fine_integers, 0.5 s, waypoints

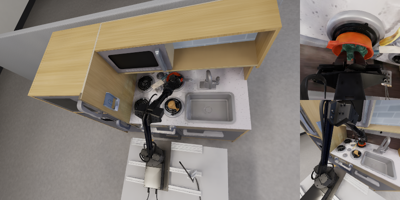R 454 -75 64, 64 15 -76, -35 93 -11, 15. Camera -6 -250 922, 33 33 -88, 10 -94 -31
45434,-7479,6368,-4845,23779,259,1496

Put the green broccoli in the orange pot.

45554,-7371,6642,-4845,23779,259,2810
